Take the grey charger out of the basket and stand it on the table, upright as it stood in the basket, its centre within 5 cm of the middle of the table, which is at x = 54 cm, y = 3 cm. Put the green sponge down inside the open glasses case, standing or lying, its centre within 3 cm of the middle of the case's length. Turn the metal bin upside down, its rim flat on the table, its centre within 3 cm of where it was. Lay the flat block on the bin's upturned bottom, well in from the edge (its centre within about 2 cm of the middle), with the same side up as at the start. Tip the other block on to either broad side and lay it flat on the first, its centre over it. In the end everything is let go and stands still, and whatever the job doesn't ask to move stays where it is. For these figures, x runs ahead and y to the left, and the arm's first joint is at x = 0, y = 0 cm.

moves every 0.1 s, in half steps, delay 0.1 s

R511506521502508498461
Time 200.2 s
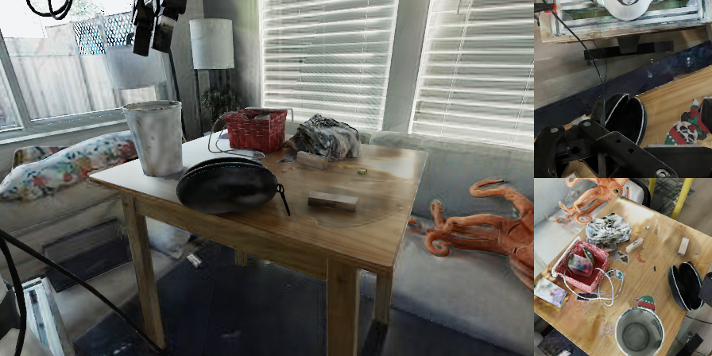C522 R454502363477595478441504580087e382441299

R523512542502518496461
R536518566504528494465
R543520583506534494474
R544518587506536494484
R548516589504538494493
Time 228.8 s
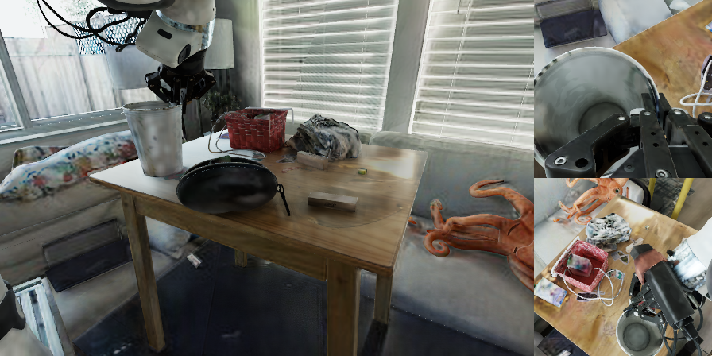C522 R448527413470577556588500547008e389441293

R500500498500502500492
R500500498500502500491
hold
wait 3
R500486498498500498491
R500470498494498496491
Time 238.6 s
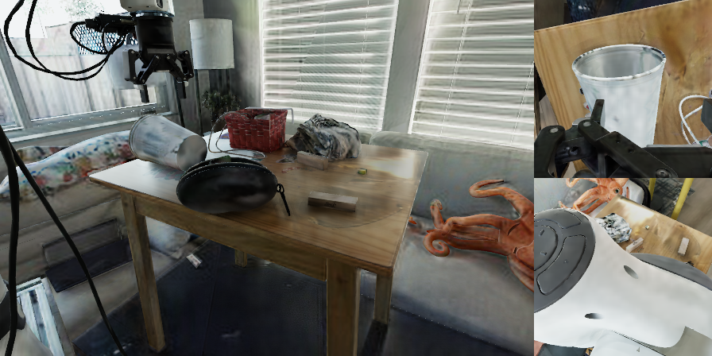C522 R439527422499600498566502575087e392437315

R541526430540498537500
R541530430538498537500
R543534431538498537500
R542536433538498537500
R533528452529498524500
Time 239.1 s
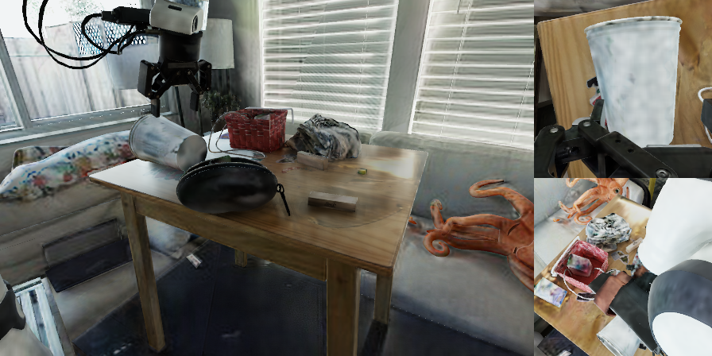C522 R447532409473594521566502575087e391438305

R531526458525498522500
R524522466521498517500
R522520467519498519500
R522520469517498517500
R516516477511498515500
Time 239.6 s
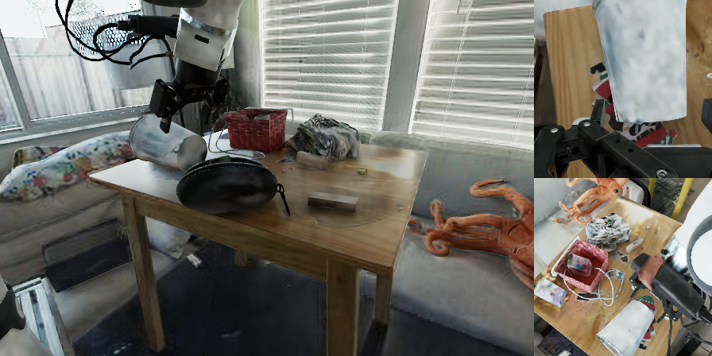C522 R453536401461585535566499575087e393438303

R513514481509496513500
R511512485507496512500
R513512485507496510500
R513512485507498510500
R515512485507498510500
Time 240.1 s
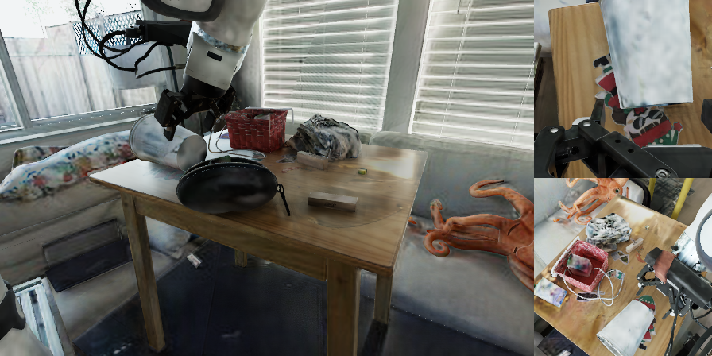C522 R455538397456580540566499575087e396438303

R513512485505498510500
R511510487505498510500
R509508491503498508500
R506504494502498506500
R506502496
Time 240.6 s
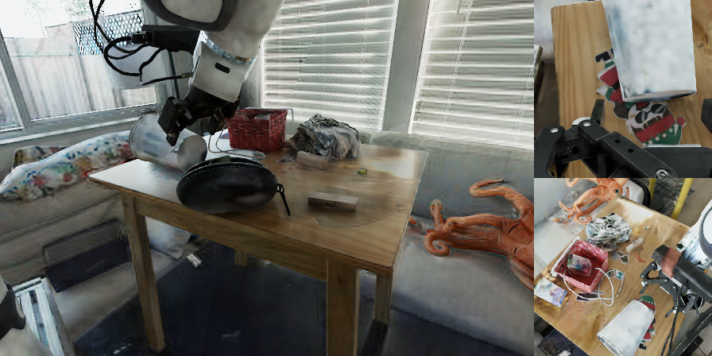C522 R456540396453578542566499575087e398438304

R504500498
R506500500
R508498503
R506498502
R504498504
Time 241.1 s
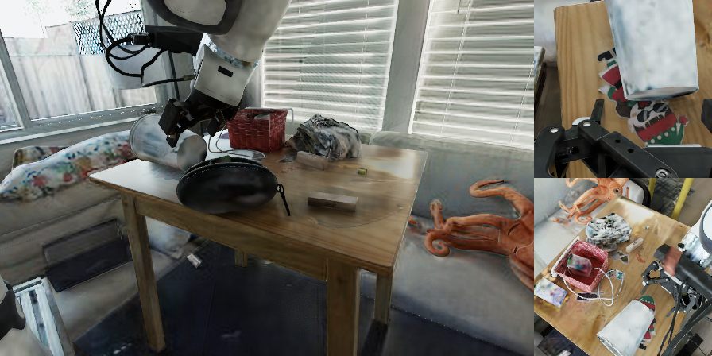C522 R456540395452577542566500575087e398437305

hold
hold
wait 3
R497502514500492500500
R494506532500484500500
R489514539500484500500
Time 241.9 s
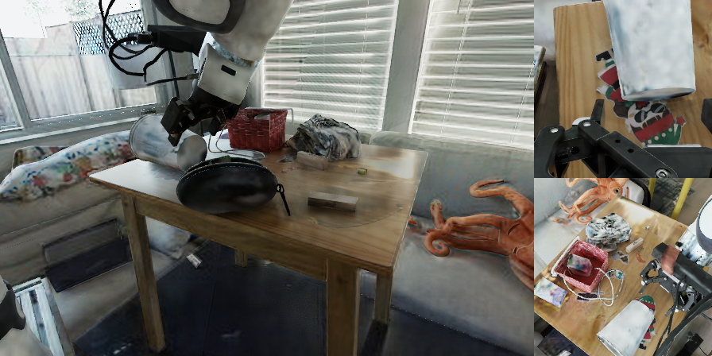C522 R457540396451577541564500577087e400437307

R485524545500488500500
R484534537500492500500
R484542529
R493546522
R497544516
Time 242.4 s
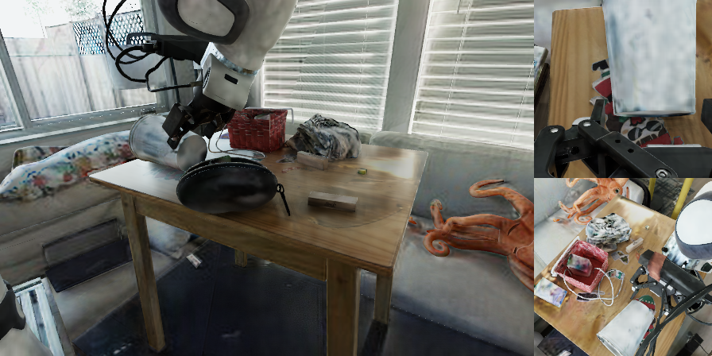C522 R454543401447576538559501581087e403437312

R497542510
R498534506
R496530506
R494528506
R494530506
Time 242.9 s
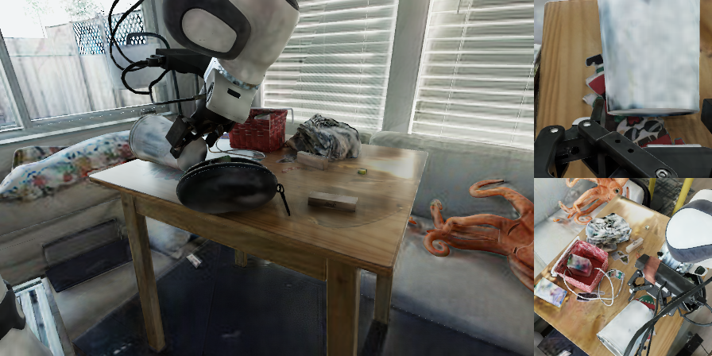C522 R454548403446576538559501581087e406437315

R492532503
R494532504
R494526504
R494520504
R494516504
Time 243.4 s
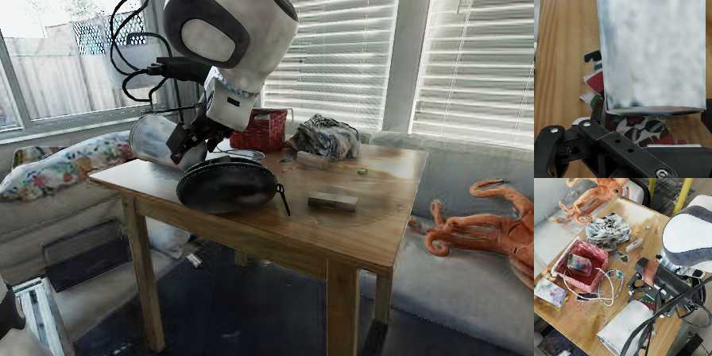C522 R453551403446576538559501581087e407437316

R496512504
R496512502500502494500
R496512502
R494510502
R494504500
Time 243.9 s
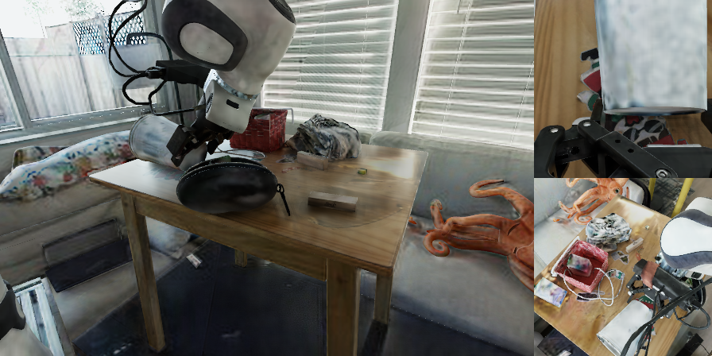C522 R453553403448576538559500581087e408437316

hold
R500494496
R500492496
R500494498
R498496498
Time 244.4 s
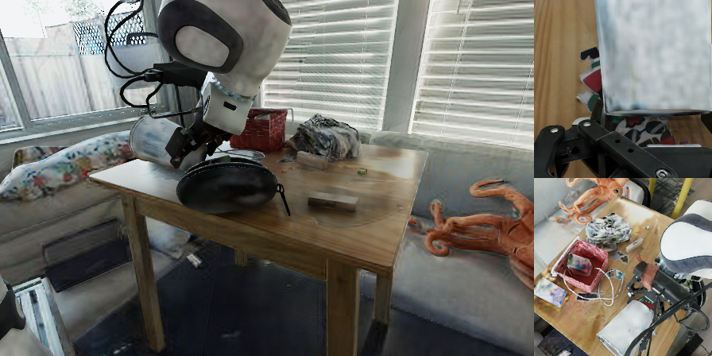C522 R453553403449577538559500580087e407437316

hold
hold
hold
hold
hold
R500502500498500500460
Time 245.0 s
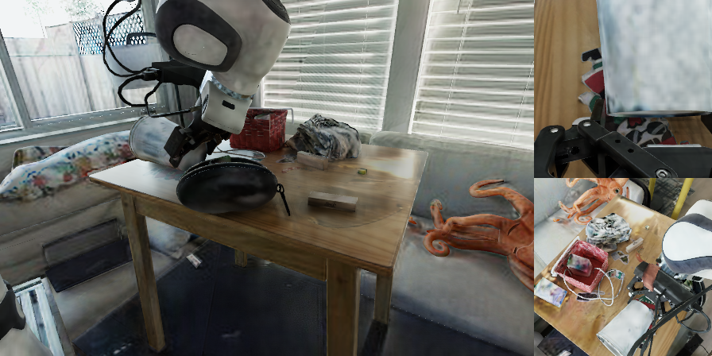C522 R453553403449577539559499580087e407437315

R500502500498500500460
R500502500498500500460
R502502500498500500460
R502502500498500500460
R502502500498500500460
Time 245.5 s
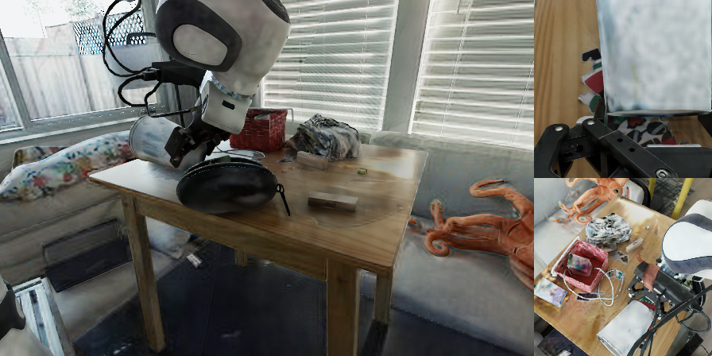C522 R453553403449577539559499580083e406437315

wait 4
R502482500494500496490
R502460500491500491490
R500436500481498477490
R498416500476498466490
R494404500473498458490
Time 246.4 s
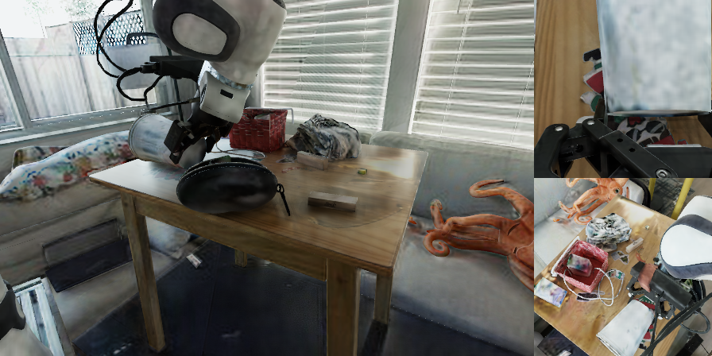C522 R453550403452582533558501581083e404437313

R490400497471500454490
R490408493471500452490
R489416491471500452490
R489424489469500454490
R489430487469502454490
